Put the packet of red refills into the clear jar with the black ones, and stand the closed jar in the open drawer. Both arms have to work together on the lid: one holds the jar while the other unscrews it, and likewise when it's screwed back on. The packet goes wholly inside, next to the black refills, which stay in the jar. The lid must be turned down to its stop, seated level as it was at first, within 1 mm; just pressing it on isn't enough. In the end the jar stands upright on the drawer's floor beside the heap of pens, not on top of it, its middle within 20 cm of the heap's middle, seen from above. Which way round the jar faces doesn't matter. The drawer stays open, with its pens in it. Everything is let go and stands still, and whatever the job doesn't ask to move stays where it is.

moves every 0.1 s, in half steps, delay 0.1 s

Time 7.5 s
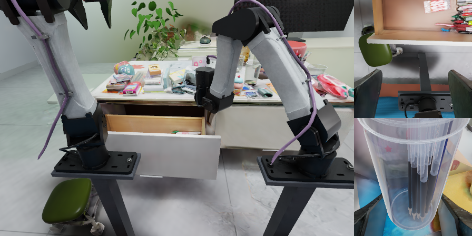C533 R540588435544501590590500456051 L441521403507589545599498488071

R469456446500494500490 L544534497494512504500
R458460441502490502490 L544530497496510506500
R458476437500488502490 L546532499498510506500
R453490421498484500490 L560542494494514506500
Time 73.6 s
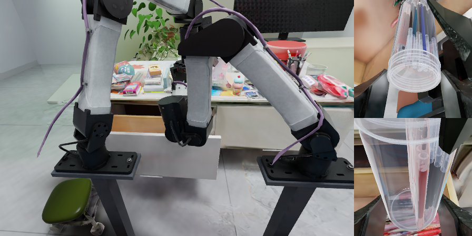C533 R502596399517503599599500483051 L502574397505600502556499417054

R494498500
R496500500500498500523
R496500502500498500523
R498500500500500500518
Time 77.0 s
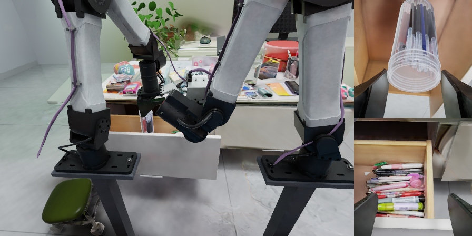C533 R510586378508516598600502491072 L463601405502600501502501400054

L490598507500510500490
L493590508500506500490
L497570512
L497556508
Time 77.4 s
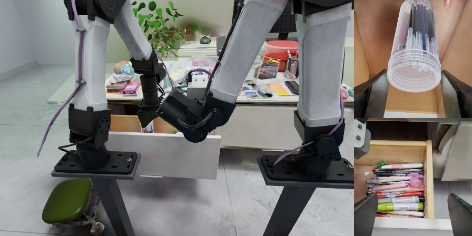C533 R510586378508516598600502491072 L463613405502600501498501400054

L494542502
L492538497
L491536491
L489534489494500502490
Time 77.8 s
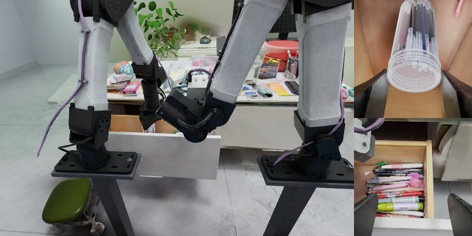C533 R511586378508516598600502491072 L463616407503600504498504400054

L489532487494500502490
L489530487492500503490
L489528487492498503526
L489526487492498503526
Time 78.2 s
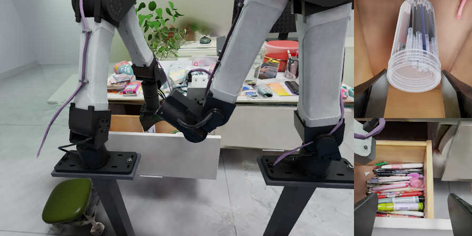C533 R511586378508516598600502491072 L463618407503600504497504400059

L489522489492498503521
L489522487492498503500
L489522487492498503500
L491518489494500502500
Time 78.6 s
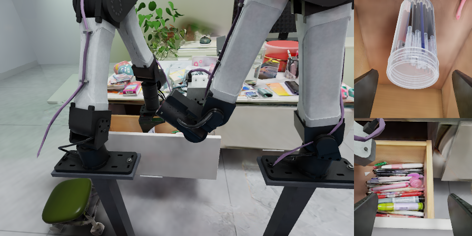C533 R511586378508516598600502491072 L463619406503600502498503400079

L496512492
L498490496
L498472496
L498456496
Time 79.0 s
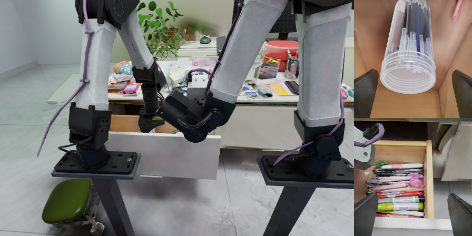C533 R511586378508516598600502491072 L462620406502600501498501400079

L498442496
L500432498
L500434500
L500442502
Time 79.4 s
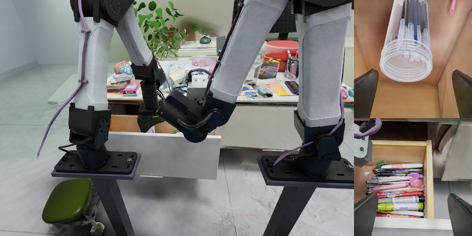C533 R511586378508516598600502491072 L462615405502600501498501400079

L502448504
L502450506
L502448506
L502448506
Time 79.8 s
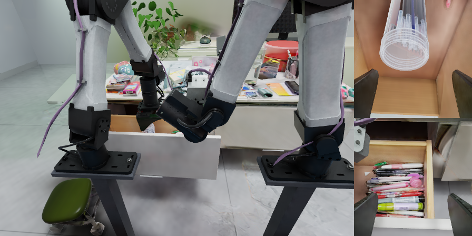C533 R511586378508516598600502491072 L462612404502600500498500400079

L503448508
L504454508
L504460508
L503464508
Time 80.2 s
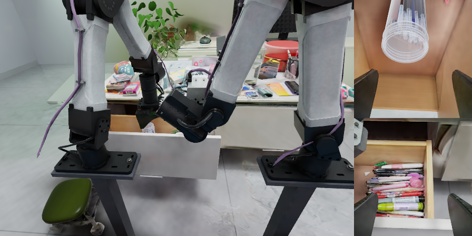C533 R511586378508516598600502491072 L462610404501600499498500400079

L503466508
L505466510
L505470510
L502482504
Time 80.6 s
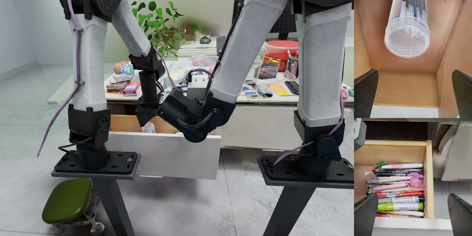C533 R511586378508516598600502491072 L462606406502600501498501400079

L500496498
L498502494
hold
hold
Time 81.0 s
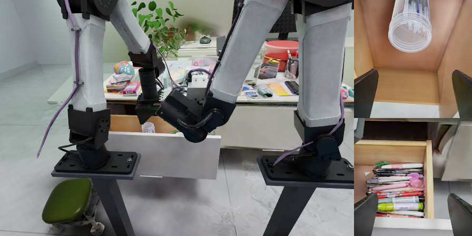C533 R511586378508516598600502491072 L462605405502600501498501400079

hold
hold
hold
hold
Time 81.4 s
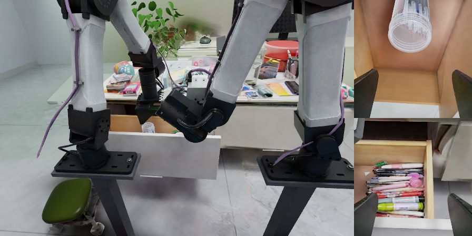C533 R511586378508516598600502491072 L462605405502600501498501400079

hold
hold
hold
hold
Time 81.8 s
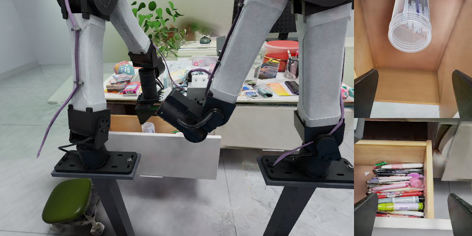C533 R511586378508516598600502491072 L462605405502600501498501400079

hold
hold
hold
hold
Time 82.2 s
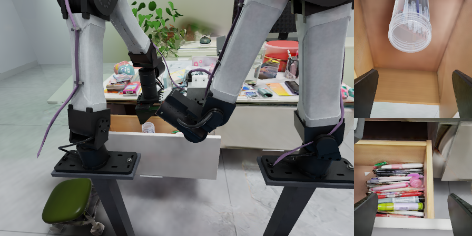C533 R511586378508516598600502491072 L462605405502600501498501400079

done
